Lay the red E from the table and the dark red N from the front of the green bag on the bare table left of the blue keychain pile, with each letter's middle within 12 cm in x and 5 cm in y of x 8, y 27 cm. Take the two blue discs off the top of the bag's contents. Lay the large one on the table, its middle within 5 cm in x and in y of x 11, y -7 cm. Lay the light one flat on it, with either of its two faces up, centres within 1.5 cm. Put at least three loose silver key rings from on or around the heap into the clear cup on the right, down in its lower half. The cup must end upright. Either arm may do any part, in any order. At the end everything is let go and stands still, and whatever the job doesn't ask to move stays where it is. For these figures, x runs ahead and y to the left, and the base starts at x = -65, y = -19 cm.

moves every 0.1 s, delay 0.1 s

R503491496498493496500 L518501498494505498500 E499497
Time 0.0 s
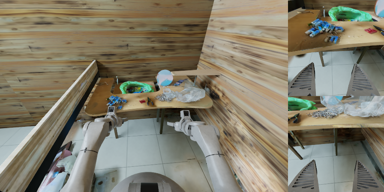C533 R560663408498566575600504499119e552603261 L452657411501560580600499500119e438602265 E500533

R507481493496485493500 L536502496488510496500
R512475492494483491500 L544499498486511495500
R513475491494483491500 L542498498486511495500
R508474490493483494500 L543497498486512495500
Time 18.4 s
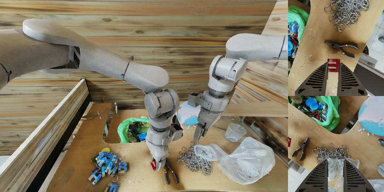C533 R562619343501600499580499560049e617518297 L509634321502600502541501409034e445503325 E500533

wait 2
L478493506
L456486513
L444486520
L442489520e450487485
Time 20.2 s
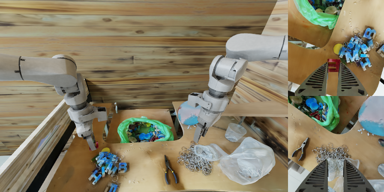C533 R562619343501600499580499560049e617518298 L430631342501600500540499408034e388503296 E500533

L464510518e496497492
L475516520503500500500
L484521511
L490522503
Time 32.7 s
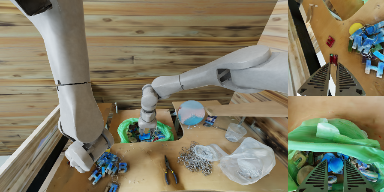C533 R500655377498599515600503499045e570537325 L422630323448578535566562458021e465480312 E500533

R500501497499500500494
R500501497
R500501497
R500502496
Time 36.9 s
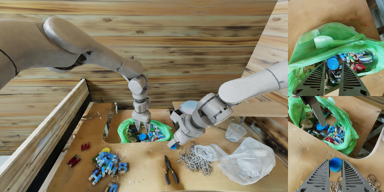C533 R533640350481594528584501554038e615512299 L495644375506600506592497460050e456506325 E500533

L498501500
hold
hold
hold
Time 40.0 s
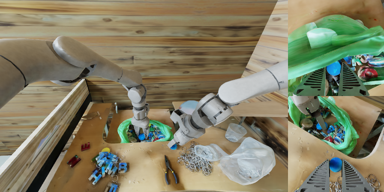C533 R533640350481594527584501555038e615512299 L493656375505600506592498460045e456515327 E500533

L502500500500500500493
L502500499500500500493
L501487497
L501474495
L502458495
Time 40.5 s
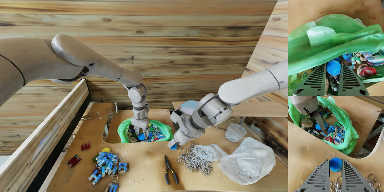C533 R533640350481594527584501555038e615512299 L493654374505600506591498460045e455512326 E500533

L501449494
L501465497e482479497
L500486501e488495500
L498500499
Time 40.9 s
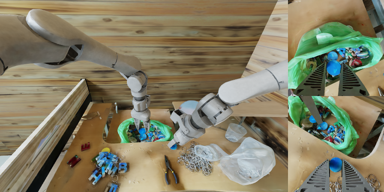C533 R534640350481594527584501555038e615512299 L494639373506600507592497460045e450502325 E500533

L498501499
hold
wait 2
L499488483500501500490
L499476466501503500490
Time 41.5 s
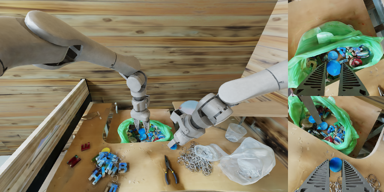C533 R534640350481594527584501555038e615512299 L493639371505600506591498460045e447501325 E500533

L501482454503505499490
L501494449505507499490e460484490
L500503447505508499490e464495493
L501507448504507498490
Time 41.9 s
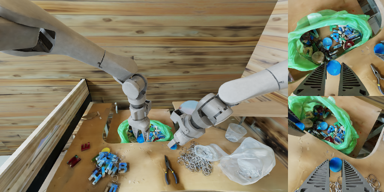C533 R534640350481594527584501555038e615512299 L493635352505599510587500451045e436494322 E500533

L500513465502504499490
L501517481
L501516492
L501512496
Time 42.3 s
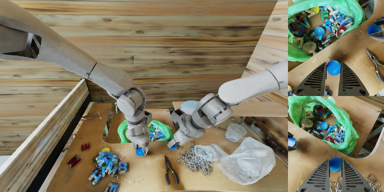C533 R534640350481594527584501555038e615512299 L492640339507599512585501447045e431495321 E500533

L501506499500500500514
L501502500500500500511
L502500501500500500507
hold
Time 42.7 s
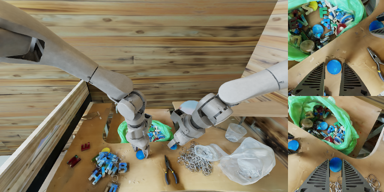C533 R534640350481594527584501555038e615512299 L492643339507599512585501447054e431497322 E500533

hold
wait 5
L500485500
L500470500
R485499496 L479470503499501501500
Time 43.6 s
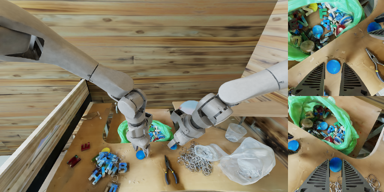C533 R534640350481594527584501555038e615512299 L493639338507599512585500447054e430495321 E500533

R469497493 L458478505497502503500
R461499489499499499500 L449481506496501503500
R462500488 L449480508496501503500
R462500487e475508523 L448482509497501503500
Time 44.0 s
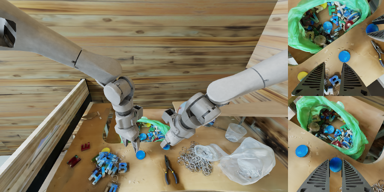C533 R522638348482594528583500555038e608512306 L478631339504600506584500445054e422488315 E500533

R462500488499499500500e474509521 L448484510498501503500
R463502486 L448488510
R463500489499499500500 L448491511e463508481
R463500489 L448494510e462512480
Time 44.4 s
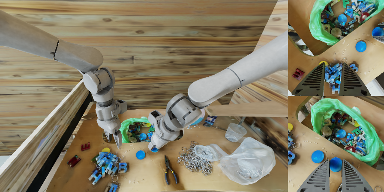C533 R506637344481594527582500557038e597515315 L457625342501600503583501444054e411486309 E500533

R463501490499499499500 L448497509
R470508491e464501515 L468498504
R476515493e469502512 L488498502
R488515496 L497499501
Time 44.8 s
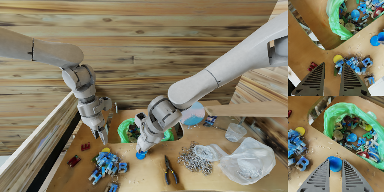C533 R493638341482595527582499558038e585516321 L442624345501600503583501444054e400489302 E500533

R496513497 L497500501
R500508499499501500514 L498500501e505495501
R499503500500501500514e496495501 L498500501e505495502
R500501501500501500509e497494500 L500498504
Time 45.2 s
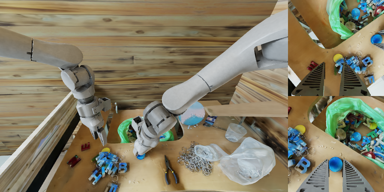C533 R491642340482595526582500558046e581518323 L441625344501600502583500445054e401489302 E500533

hold
hold
hold
hold
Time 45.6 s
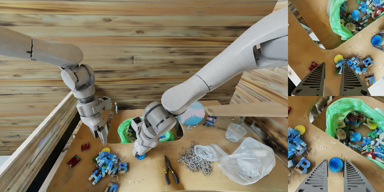C533 R490642340482595526582499558050e580517323 L441624345501600503583501444054e401488302 E500533

hold
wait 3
R500489500
R500477500
R521480504496501497477
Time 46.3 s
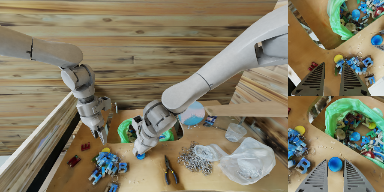C533 R491640340482595526582500557050e581515323 L441624345501600503583501444054e401488302 E500533

R544491507491503494477
R553495511489505493491
R553494511489505493500e516486491
R552495511490505493500
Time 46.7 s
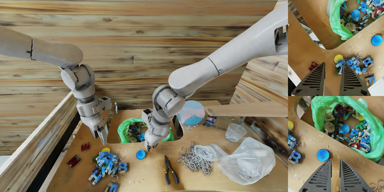C533 R507637342491599514585501553026e587508319 L441624345501600503583501444054e401488302 E500533

R551496511491504493500
R549498509492503495500
R547500508494502496500
R546502509497501498500e525510488
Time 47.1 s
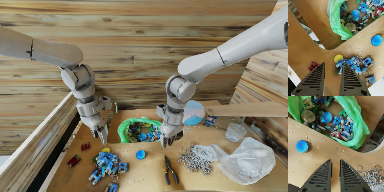C533 R527636345499600501588500547026e593506316 L441624345501600503583501444054e401488302 E500533

R545503509e529513485
R543506505
R543506505
R526503503
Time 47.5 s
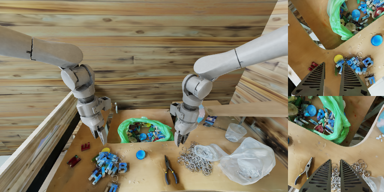C533 R545637348500600499588500547026e602509311 L441624345501600503583501444054e401488302 E500533

R510501501
R503500501
R503500501
R503500500
R503500501
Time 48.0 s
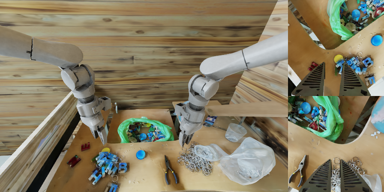C533 R549638348500600499589501546026e605510309 L441624345501600503583501444054e401488302 E500533

hold
hold
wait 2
R500511499
R500522498
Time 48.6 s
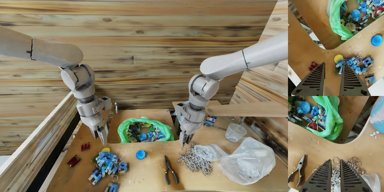C533 R550638349501600499588500547026e605511309 L441624345501600503583501444054e401488302 E500533

R499522498
R499517498
R499511499
R499507499
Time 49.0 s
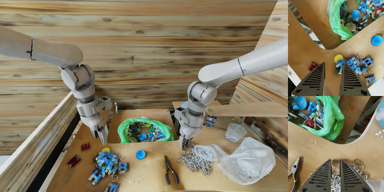C533 R550645348501600499588500547026e605514310 L441624345501600503583501444054e401488302 E500533

R500504500
R500503501
hold
hold
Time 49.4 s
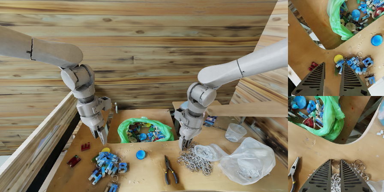C533 R550646348501600499588500547026e605515310 L441624345501600503583501444054e401488302 E500533

hold
R500501500500500500489
R500501500500500500489
R499501500500500500494
R499501500500500500494
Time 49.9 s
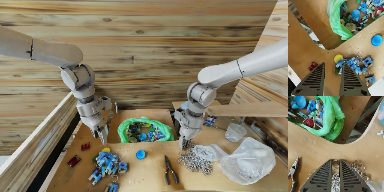C533 R550646348501600499588500547022e605515310 L441624345501600503583501444054e401488302 E500533

R500501500500501500494
R500482500500501500504
R499463500
R499471500
R500488501
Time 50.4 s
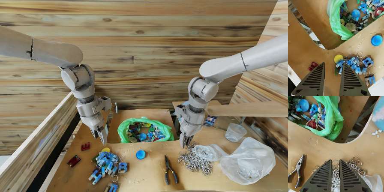C533 R550639348501600499588500547022e605511309 L441624345501600503583501444054e401488302 E500533

R499497499
R499498499
R499498498
R499498498
hold
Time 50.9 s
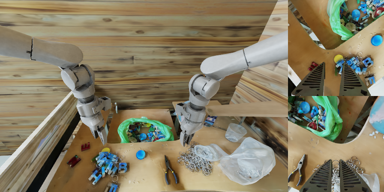C533 R550637348501600499588500547022e605510309 L441624345501600503583501444054e401488302 E500533

hold
hold
R509486515502502500500
R519472530503504501500
R529468534504505502500
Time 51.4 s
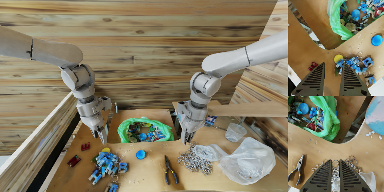C533 R552634351501600500589499545022e607509307 L441624345501600503583501444054e401488302 E500533

R536472531505505501500
R545480520504506501500
R553486512504506502500
R556490507504506502500
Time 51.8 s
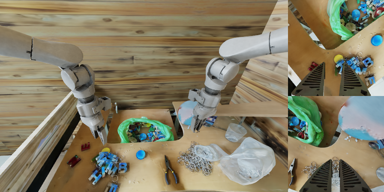C533 R567624361499600505592499539022e613507300 L441624345501600503583501444054e401488302 E500533

R555490505504506502500
R555492504503506502500
R556494504503505502500
R555497504502504501500
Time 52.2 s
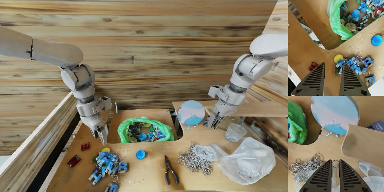C533 R590620363497599511595499533022e622511288 L441624345501600503583501444054e401488302 E500533

R553498503501503501500
R552499504
R551501504
R551503503
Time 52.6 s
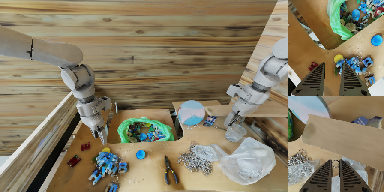C533 R611620364497599512595500530022e626515281 L441624345501600503583501444054e401488302 E500533

R552503504e501495495
R530500504e500493498
R510494508
R501498504
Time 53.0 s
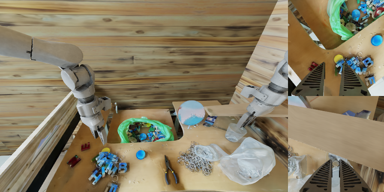C533 R627621364496599512596500529022e626515280 L441624345501600503583501444054e401488302 E500533

hold
hold
hold
R501512502503503500500
R501523503506506501500
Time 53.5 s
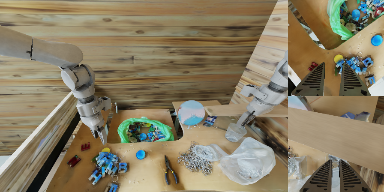C533 R627621366497599513596499529022e626515279 L441624345501600503583501444054e401488302 E500533

R497531502504504502500
R496532503
R497524503
R498517502
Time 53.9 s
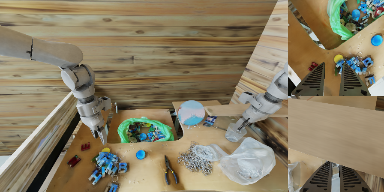C533 R627632367496598518597499525022e627520277 L441624345501600503583501444054e401488302 E500533

R498508502500501501514e498497505
R499503501500501501505e499495503
R500498503
R498498503
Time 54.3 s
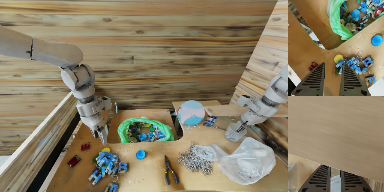C533 R627635367496598517597500524028e627520279 L441624345501600503583501444054e401488302 E500533

hold
hold
hold
hold
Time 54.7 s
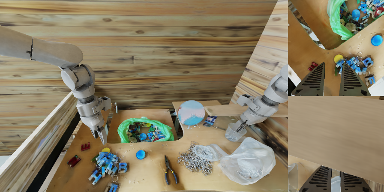C533 R627635367496598518597500524026e627519278 L441624345501600503583501444054e401488302 E500533

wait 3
R502476496
R503453491
R479460493499502499516
R455478496498505499516
R446492492495506499509
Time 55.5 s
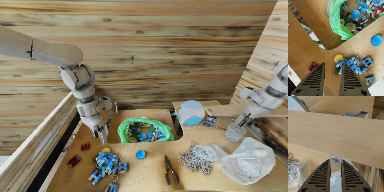C533 R621622366496598517598500520037e627516277 L441624345501600503583501444054e401488302 E500533

R449498489494506499500
R449504490494507498500
R448508493494509498500e485481526
R450514492493510498500e481483531
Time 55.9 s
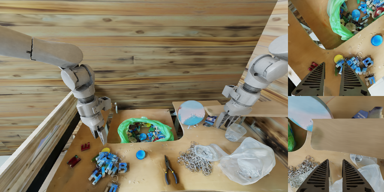C533 R598621362497599510600502508041e624511284 L441624345501600503583501444054e401488302 E500533

R450516495493510498500
R454523492494509498500
R458528490495507498500
R464532487496503499500
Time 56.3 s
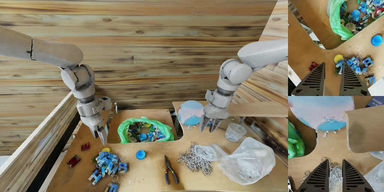C533 R578628360500600502600500493041e616507296 L441624345501600503583501444054e401488302 E500533

R468535487
R481523490
R492509495
R498501499
